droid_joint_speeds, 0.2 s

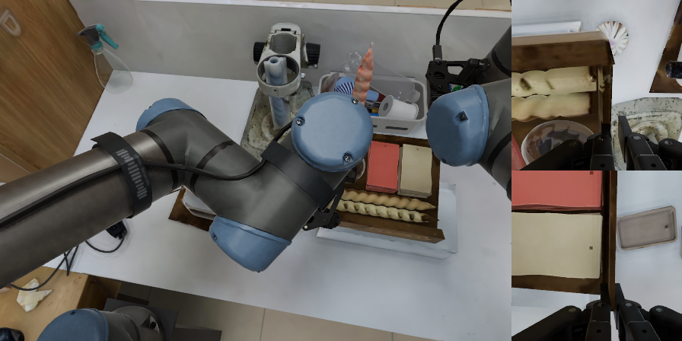R joints -68 -84 -116 -70 95 -68, 434 -248 183, -4 8 -100, 100 -1 -4, 5. L joints -123 -84 -122 -51 101 -208, 347 -21 184, 30 3 -95, 7 100 6, 10. Camera 74 -14 753, 42 16 -89, 17 -98 -9

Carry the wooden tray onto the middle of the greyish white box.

[-0.22, -0.09, -0.18, 0.25, 0.00, -0.22, 1.00, -0.18, -0.33, 0.03, 0.27, 0.04, -0.18, 1.00]
